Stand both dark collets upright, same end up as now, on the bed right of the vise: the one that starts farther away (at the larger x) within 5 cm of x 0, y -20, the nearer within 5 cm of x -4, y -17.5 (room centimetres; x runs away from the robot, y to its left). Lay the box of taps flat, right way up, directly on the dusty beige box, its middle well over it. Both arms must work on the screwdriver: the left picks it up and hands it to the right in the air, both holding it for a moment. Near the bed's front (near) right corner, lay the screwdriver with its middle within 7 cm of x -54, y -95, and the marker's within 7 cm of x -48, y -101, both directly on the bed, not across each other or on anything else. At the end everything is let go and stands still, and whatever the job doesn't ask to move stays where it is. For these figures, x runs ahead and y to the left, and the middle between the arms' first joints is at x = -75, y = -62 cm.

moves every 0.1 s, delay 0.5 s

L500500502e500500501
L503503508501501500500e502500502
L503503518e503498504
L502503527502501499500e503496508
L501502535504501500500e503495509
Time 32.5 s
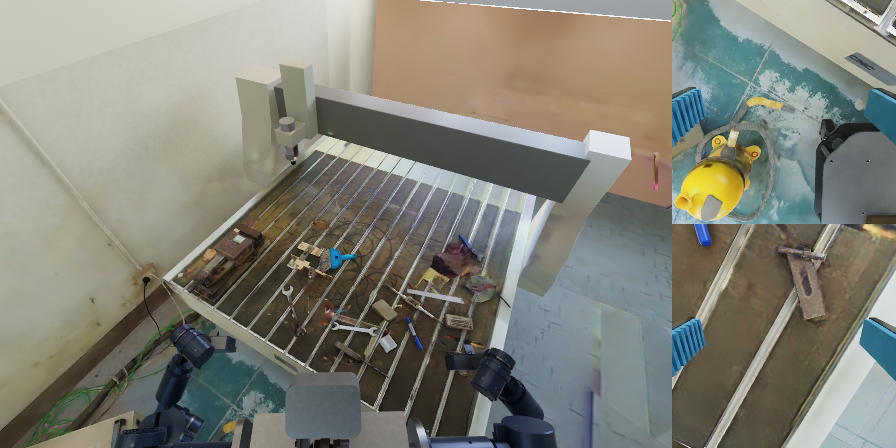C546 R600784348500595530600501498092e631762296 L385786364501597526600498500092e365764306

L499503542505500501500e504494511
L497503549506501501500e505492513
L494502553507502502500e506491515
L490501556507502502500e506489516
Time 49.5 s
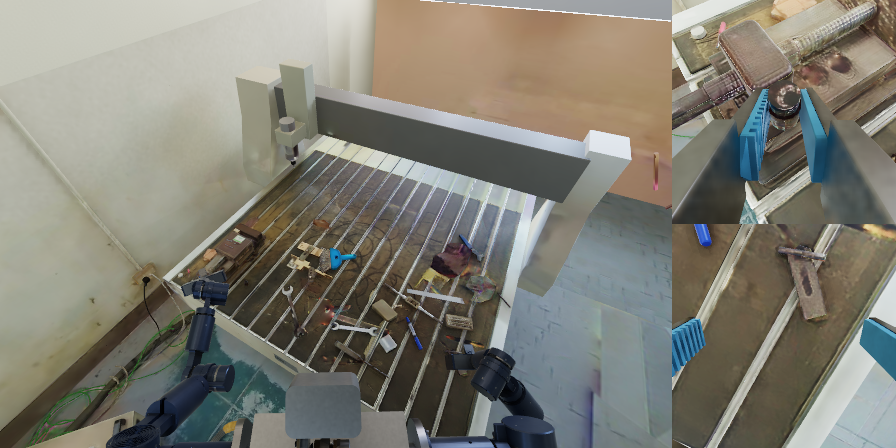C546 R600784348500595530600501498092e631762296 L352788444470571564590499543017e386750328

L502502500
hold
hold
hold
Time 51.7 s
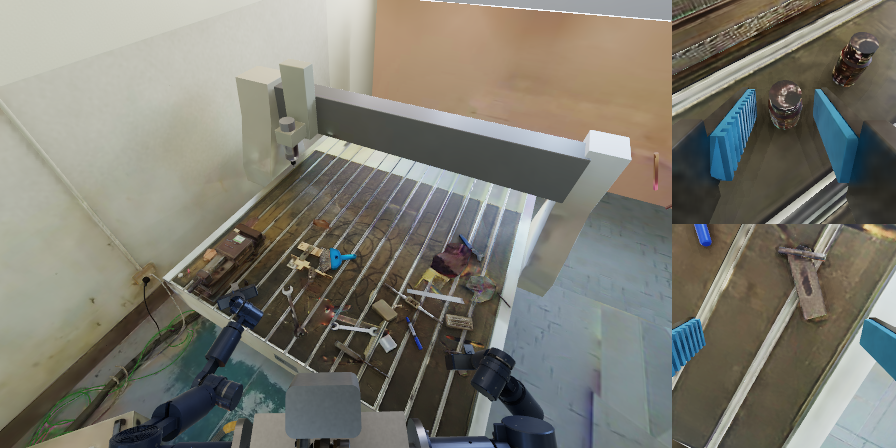C546 R600784348500595530600501498092e631762296 L376812443470570565590499543033e392756324

L500489500
L500488500500500500510
L500487500500500500510
L500492500
L500497500
hold
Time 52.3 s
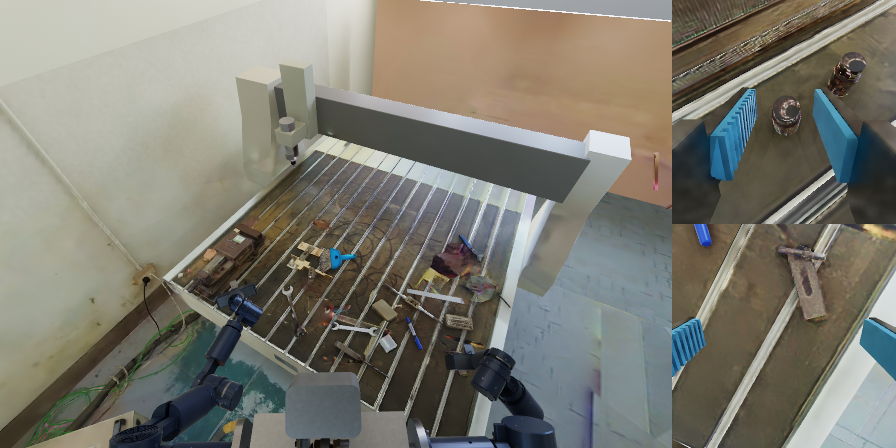C546 R600784348500595530600501498092e631762296 L376808443470570565591500542033e392756324

hold
hold
L506499499499500498500e501499501
L524496498499497492500e503495505
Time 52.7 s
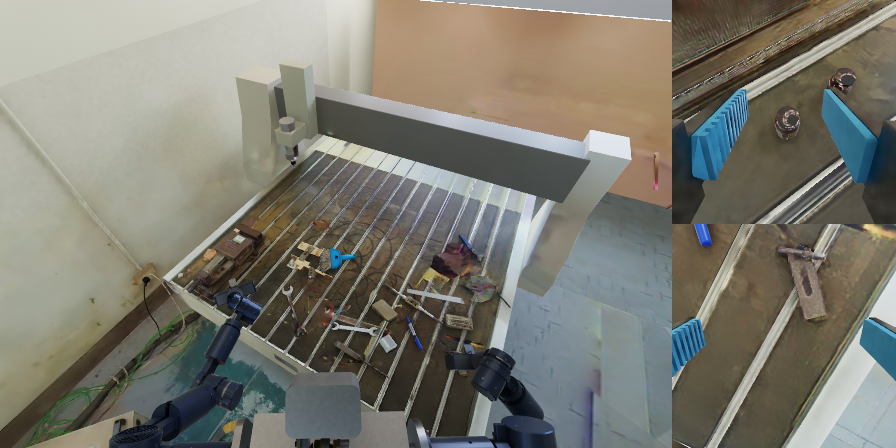C546 R600784348500595530600501498092e631762296 L376804443470570565591500542043e392755324

L547491495498494486500e506491509
L566486488495494482500e510487512
L580483478491493479500e512484514
L588482467488493480500e514481516
L587480456486495483500e514481514
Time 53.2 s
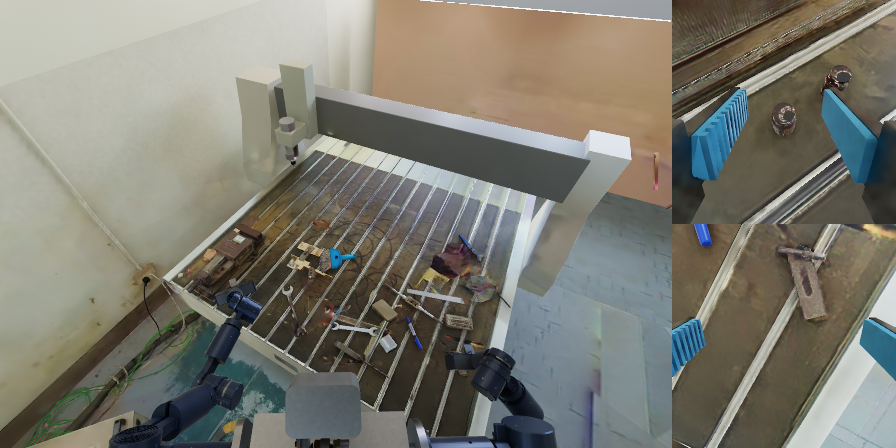C546 R600784348500595530600501498092e631762296 L378804442472572564590497544043e393755325

L578480447484497487500e514481513
L564481443485498493500e514482511
L548483447487499497500e512484509
L532488457489500500500e509487507
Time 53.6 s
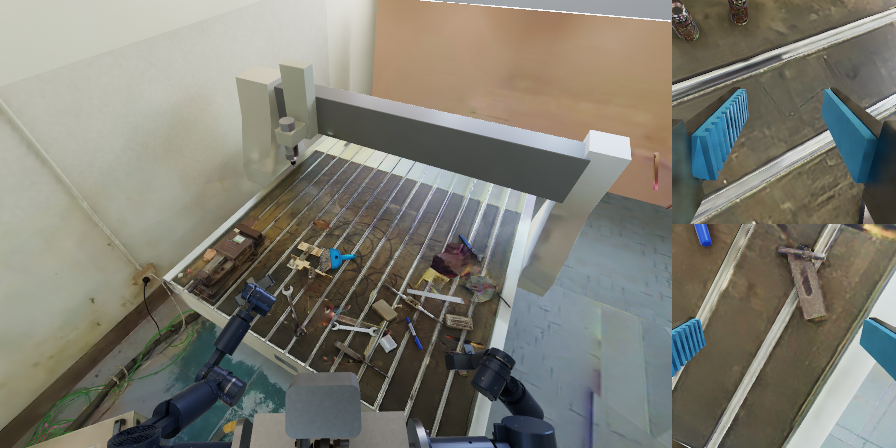C546 R600784348500595530600501498092e631762296 L409798435487584553580477555043e397749330

L517493474494500501500e506492504
L504497492e501498501
L500499499
hold
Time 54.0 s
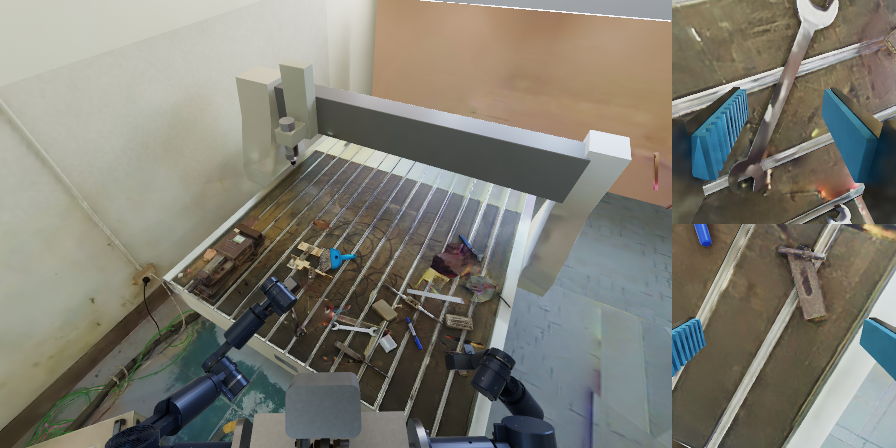C546 R600784348500595530600501498092e631762296 L441790413500594533572477565043e403741335

hold
hold
R500500501e500500501
R501502506499504501500e499499503
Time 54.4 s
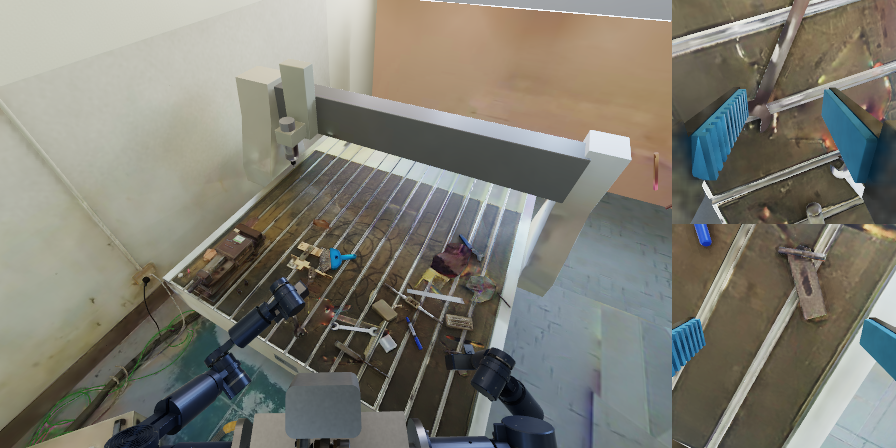C546 R600784348500595530600501498092e631762296 L448787404500597526572482567043e405738337

R502504512499508502500e499498506
R504504518499510503500e498498508
R505505523498514504500e497497512
R506507527497517505500e496495515
R508508530497518505500e496494516
R509508533497521506500e496493518
R510508534496523507500e495492519
